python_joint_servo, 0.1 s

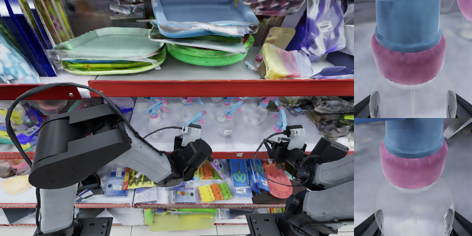R joints -36 80 3 48 -39 -20, 277 -378 46, 92 12 -38, 13 -99 0, 60. L joints -67 118 51 34 -51 -25, 294 -51 50, 92 -19 -34, -21 -98 -2, 62. Camera -78 11 546, 70 -1 -71, -2 -100 0
right.servo_j([-0.624, 1.405, 0.049, 0.837, -0.685, -0.341])
right.gripper.move(0.060)
left.servo_j([-1.172, 2.051, 0.892, 0.591, -0.883, -0.440])
left.gripper.move(0.062)

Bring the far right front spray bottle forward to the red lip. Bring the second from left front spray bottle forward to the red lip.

right.servo_j([-0.624, 1.414, 0.065, 0.827, -0.692, -0.332])
right.gripper.move(0.053)
left.servo_j([-1.181, 2.048, 0.889, 0.582, -0.898, -0.454])
left.gripper.move(0.051)
